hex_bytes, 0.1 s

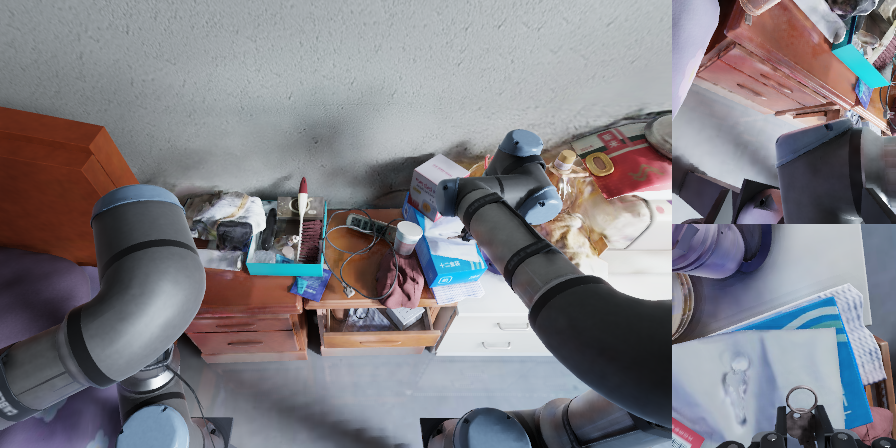R 342 752 588, -10 100 2, -20 0 -98, 22. L -550 659 183, 49 76 43, 74 -62 25, 88. Camera 1299, -1 77 64, 100 2 0

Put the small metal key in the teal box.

8038087FB800800800FFF800800800800800800000
